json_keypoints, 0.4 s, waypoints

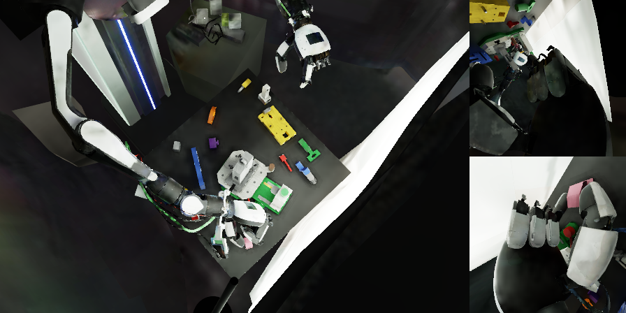R 656 -179 35, 22 -14 -97, -54 -84 0, 18, tips 38 95 67, 39 50 73, 22 74 5, 36 74 -9, 47 74 -25. L 416 241 146, 9 -88 -46, 98 -1 22, 62, tips 43 -115 77, 41 -27 81, 28 -73 16, 41 -70 3, 56 -67 -11. Camera 691 -271 1244, -19 19 -96, 70 71 0
{"right": {"points": [629.1, -162.5, 151.0, 665.8, -163.3, 35.2, 645.2, -195.2, 35.1], "thumb": [37.9, 94.8, 67.5], "index": [39.3, 50.3, 73.4], "middle": [21.7, 74.2, 4.8], "ring": [36.2, 73.7, -9.3], "little": [47.1, 74.0, -25.0]}, "left": {"points": [405.3, 347.0, 201.9, 456.0, 240.6, 155.2, 376.3, 241.8, 137.5], "thumb": [42.9, -115.3, 76.9], "index": [41.1, -27.4, 81.0], "middle": [27.9, -72.7, 16.4], "ring": [41.3, -70.2, 2.7], "little": [55.8, -67.4, -11.4]}}

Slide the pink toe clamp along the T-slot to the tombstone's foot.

{"right": {"points": [629.3, -163.4, 162.2, 661.0, -171.7, 46.3, 650.1, -188.4, 46.2], "thumb": [37.9, 94.9, 67.5]}, "left": {"points": [404.6, 346.3, 202.2, 455.0, 240.3, 155.1, 377.1, 241.1, 137.6], "thumb": [42.7, -116.5, 77.0], "index": [40.9, -26.3, 81.2]}}
